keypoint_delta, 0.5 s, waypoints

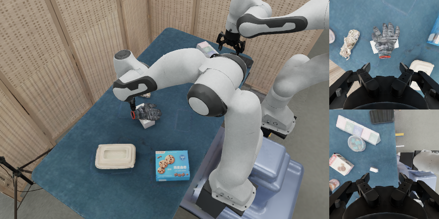R 338 872 980, 2 100 0, 80 -2 -60, 85. L -167 1002 745, 1 100 0, 27 0 -96, 85. Camera 1176, 0 82 57, 100 0 0

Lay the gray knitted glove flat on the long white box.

done
